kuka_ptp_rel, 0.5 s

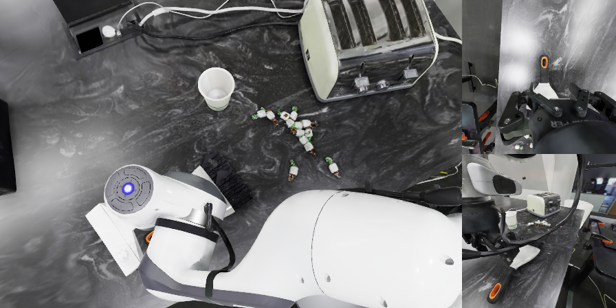R joints 35 37 7 -98 -2 138 124, 509 456 107, -1 7 -100, 99 11 0, 88. Camera 375 353 955, 20 -12 -97, -52 -86 0

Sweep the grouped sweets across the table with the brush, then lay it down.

PTP_REL {A1 -0.11, A2 -0.16, A3 0.10, A4 -0.11, A5 -0.03, A6 -0.07, A7 0.03}
